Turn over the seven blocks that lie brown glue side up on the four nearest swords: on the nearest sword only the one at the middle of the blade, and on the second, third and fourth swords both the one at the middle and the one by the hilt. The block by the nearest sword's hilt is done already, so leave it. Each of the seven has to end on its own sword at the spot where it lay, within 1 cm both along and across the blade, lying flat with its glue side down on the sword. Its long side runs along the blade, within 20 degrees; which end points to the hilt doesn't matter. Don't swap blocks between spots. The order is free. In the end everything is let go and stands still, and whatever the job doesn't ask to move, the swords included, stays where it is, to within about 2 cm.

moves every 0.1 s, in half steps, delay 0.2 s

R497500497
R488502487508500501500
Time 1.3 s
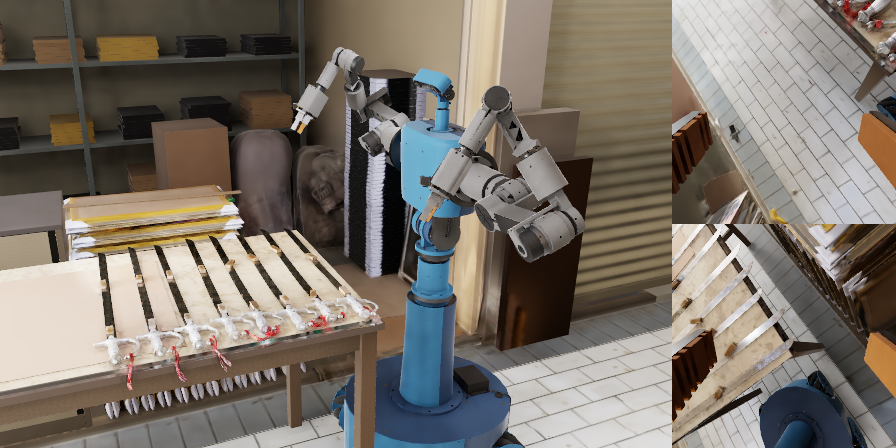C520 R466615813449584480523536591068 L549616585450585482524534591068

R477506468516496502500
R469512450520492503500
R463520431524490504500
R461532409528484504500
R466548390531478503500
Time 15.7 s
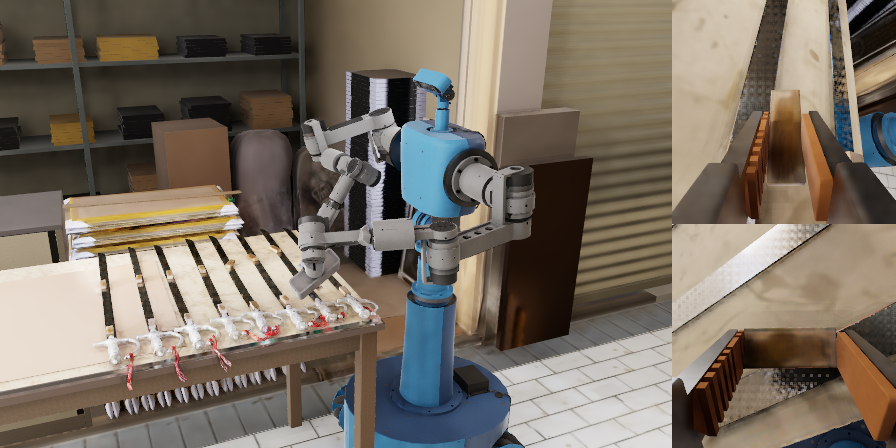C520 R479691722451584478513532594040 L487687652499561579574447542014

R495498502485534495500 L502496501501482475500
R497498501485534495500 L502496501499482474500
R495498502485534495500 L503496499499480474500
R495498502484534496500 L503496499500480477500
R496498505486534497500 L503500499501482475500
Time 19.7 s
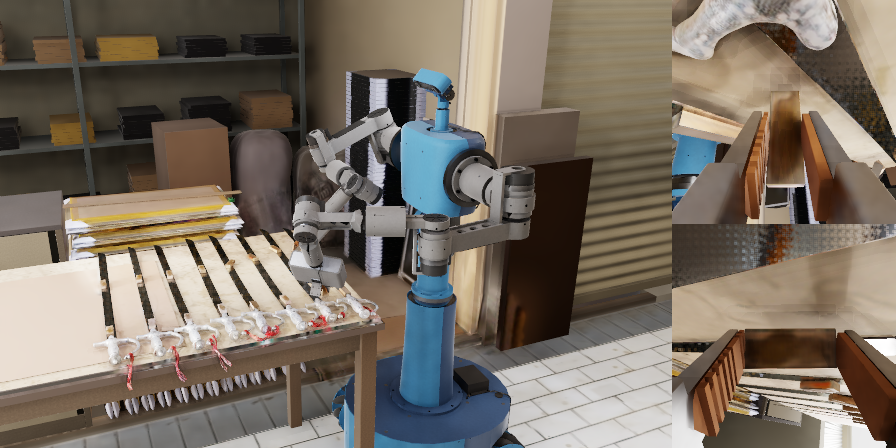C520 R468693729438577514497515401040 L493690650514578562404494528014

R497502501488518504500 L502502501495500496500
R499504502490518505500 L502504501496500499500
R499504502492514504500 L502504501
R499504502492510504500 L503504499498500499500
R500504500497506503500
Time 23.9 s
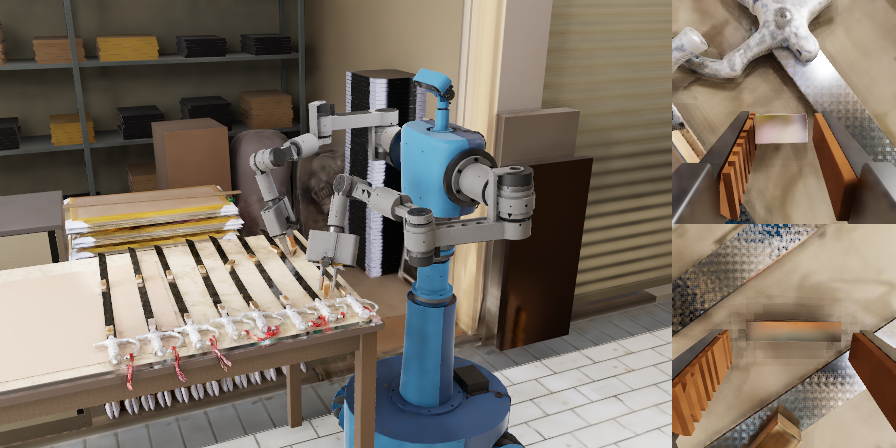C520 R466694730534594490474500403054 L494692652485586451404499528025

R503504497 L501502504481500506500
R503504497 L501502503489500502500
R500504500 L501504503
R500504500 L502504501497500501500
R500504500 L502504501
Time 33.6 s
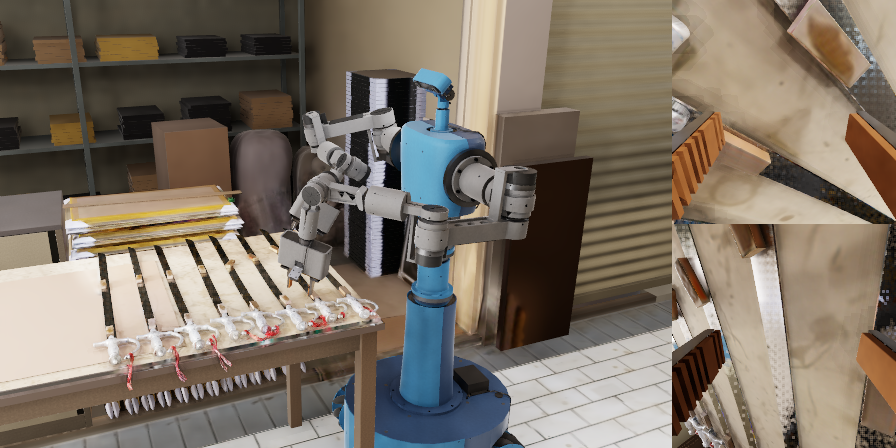C520 R469688728450583474579556525061 L476690648486597518413479544056

R488502509517470506500 L491500497487520506500
R489502507517470506500 L491500497485520505500
R487502508518470509500 L491500497485518505500
R487500506518470509500 L492500499487518506500
R487502506517470506500 L492500497487520506500
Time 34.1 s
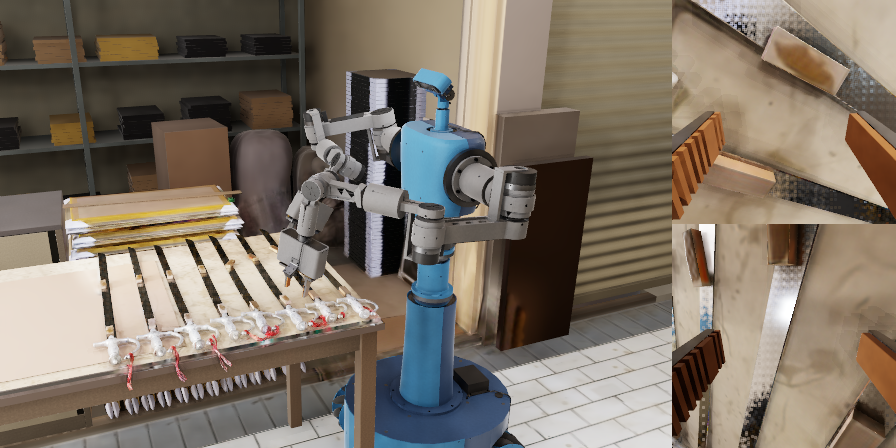C520 R466688730452583473565555553061 L473690647483598509422481560056

R489502507517470506500 L491500497487520506500
R488502509516470508500 L491500497488518504500
R487502508516470508500 L492500497488516504500
R487502508516470508500 L494500498488514504500
R487500506516468508500 L494500498490514505500
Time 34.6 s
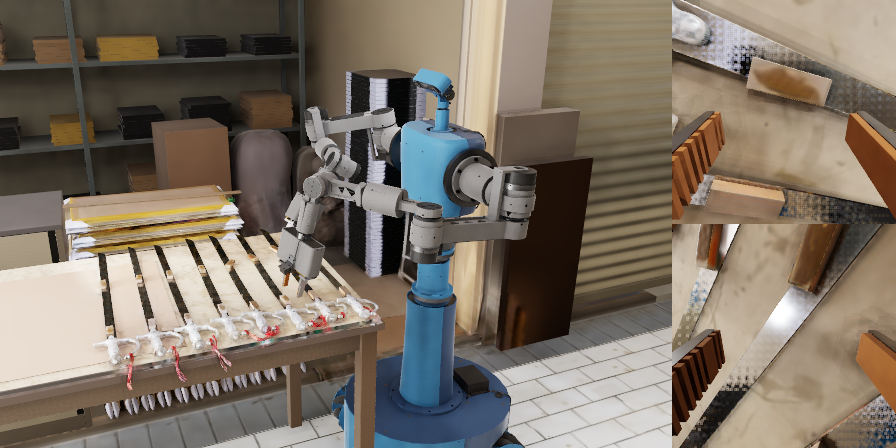C520 R463689731453584473540548578061 L471689646479598501435485575056

R487500506516468508500 L494500498492514504500
R488502509514470507500 L494500498492512504500
R488502509514470507500 L496500499492508504500
R487502508516470508500 L496500499493508502500
R487502506516470508500 L496500499495508502500
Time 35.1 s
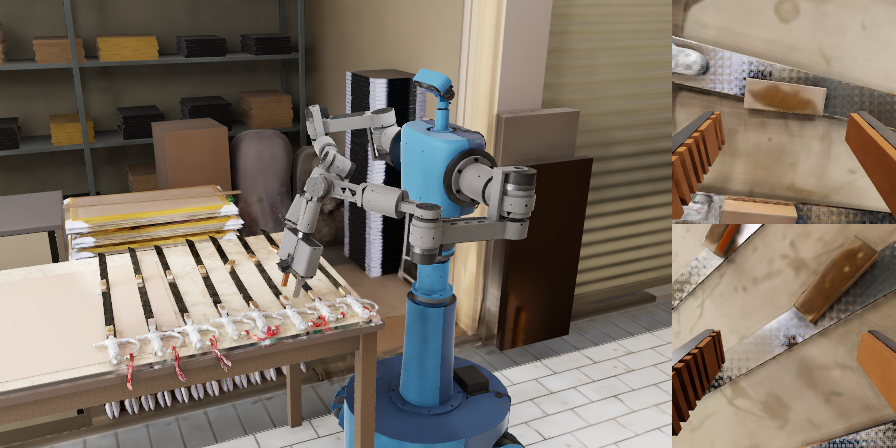C520 R460689733455585472510536593061 L470689646475597495445490583056

R489502507516470508500 L496502499495506502500
R488502509514470507500 L498502499495506502500
R489502507512472507500 L498500499496506501500
R492500504507484505500
R494500504507484505500 L496500499497504501500
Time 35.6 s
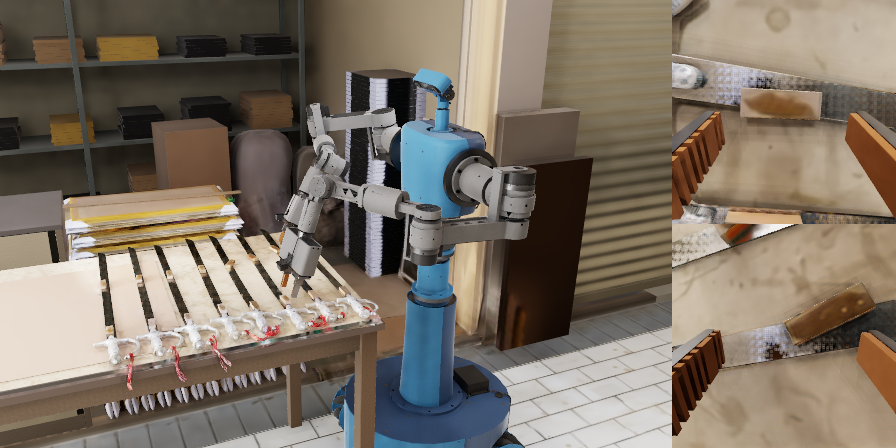C520 R457690735457586471479522595061 L469689646472596492452493587056

R492500505511480506500 L496500499497506503500
R495500502508488503500
R496500501506490502500 L499500497497504501500
R495502502507486505500 L499500497496506501500
R494502504505486504500 L498500499496506501500
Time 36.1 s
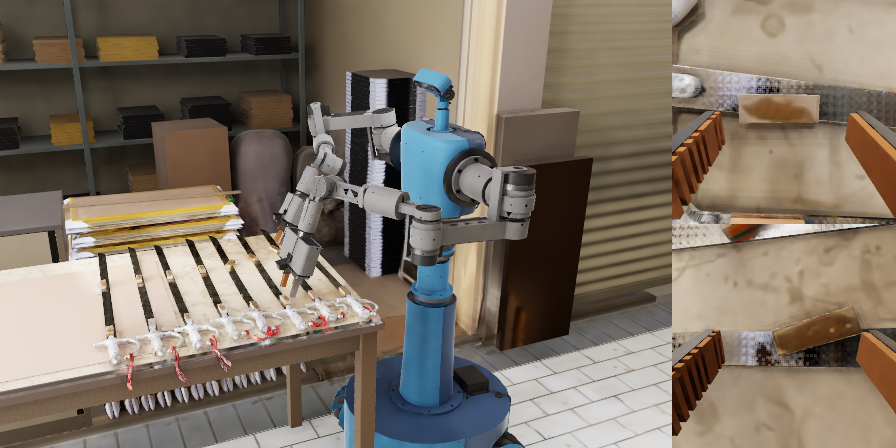C520 R455690736458586471464513592061 L468689646470595491456495590056

R494500504506488502500 L496500499495506502500
R495500502506488502500 L496500499495506502500
R497500501506488502500 L498500499496506501500
R497500503505490504500 L498500499497504501500
R495500502505490504500 L498502499497504501500
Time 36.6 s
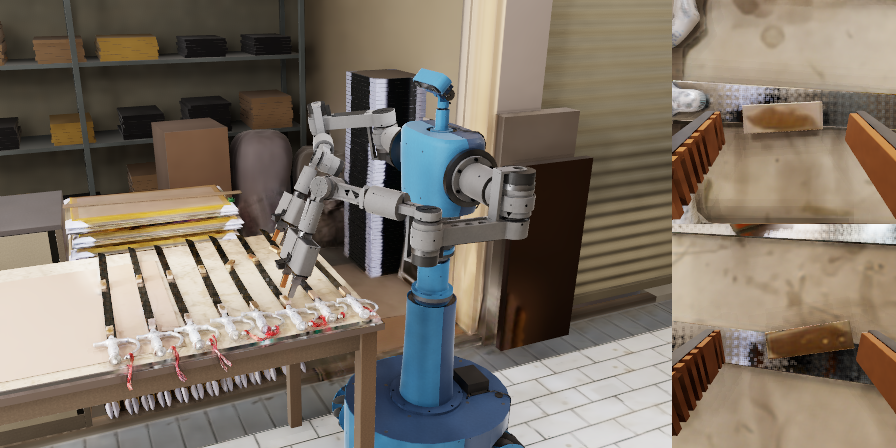C520 R454690736459586471452507587061 L467689645469594488461498592056

R495502502506490502500
R497500503504490501500 L498502499497502501500
R497502501503492503500
R497502501503492503500 L500502500
R497502501502494501500 L500504500
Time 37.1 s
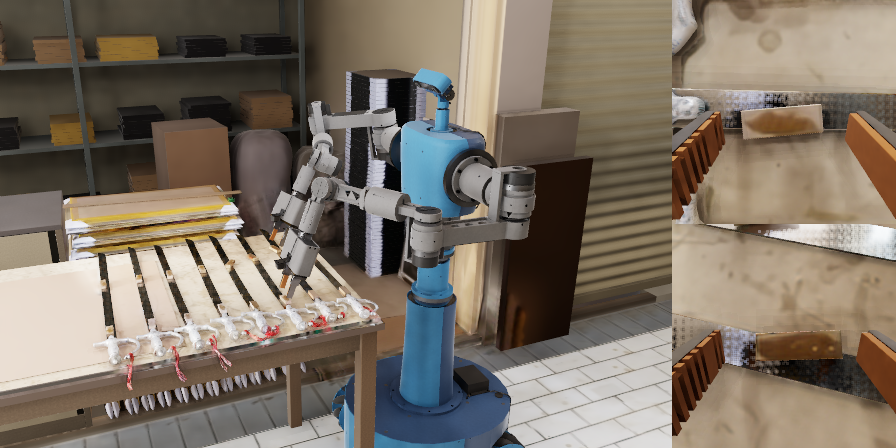C520 R452690737459586471445502583061 L467690645467594487463500593056

R497502501
R500504500 L500502500
R500504500 L500504500
R500506500
R500506500 L500502500
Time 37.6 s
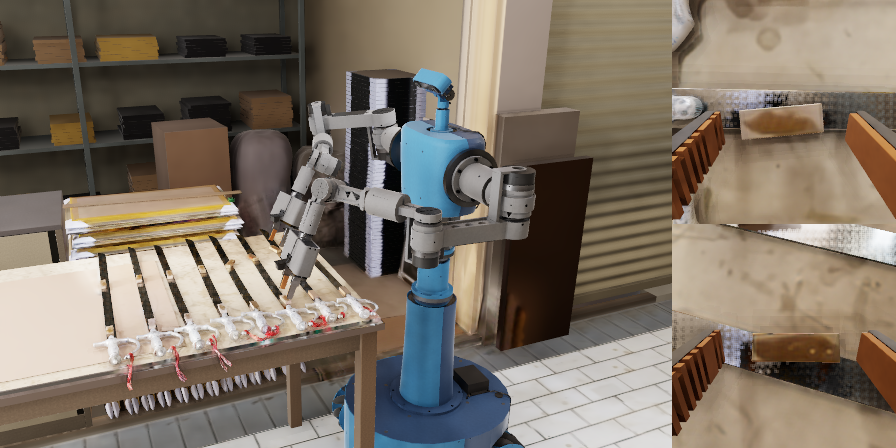C520 R452691737459586470442501581061 L467690645467594487463500593056

hold
hold
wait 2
L501502498499500502500
R500502500 L501504498499498504500
R501504498 L498506499498496506500
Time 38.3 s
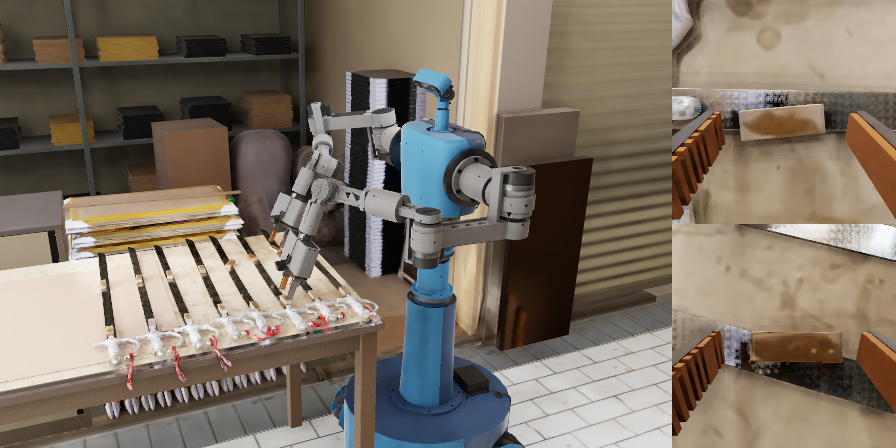C520 R452692737459586470442500581061 L467691645467594487463500593056

R500504500 L498506499498496506500
R500504500 L501504498499496504500
R501506498 L501504498497496503500
R501506498 L500504500496496505500
R500504500 L499504502498496506500
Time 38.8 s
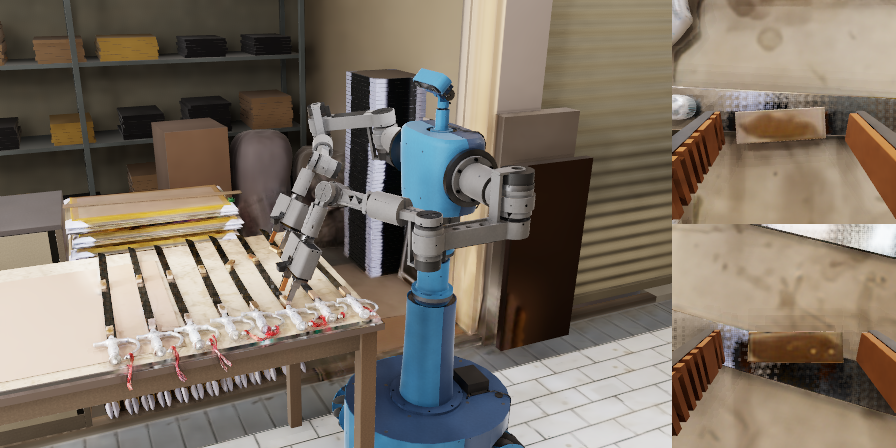C520 R452693737459586470442500581061 L467692645464592485460500592056

R500504500 L500504500499496504500
R500504500 L501504498
R500504500 L500504500499498502500
R500504500 L500504500
R500504500 L502506501
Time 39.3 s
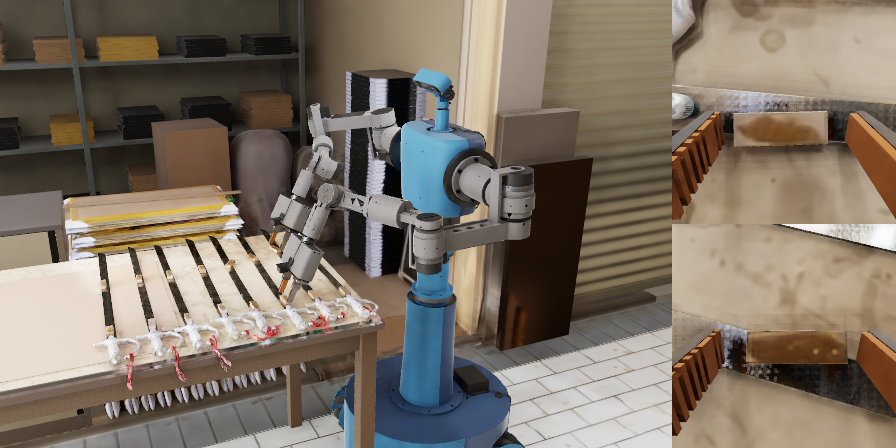C520 R452694737459586470442500581061 L466693645461590482457500590056

R500504500 L502506501
R500506500 L500504500
R500506500 L500504500
hold
hold
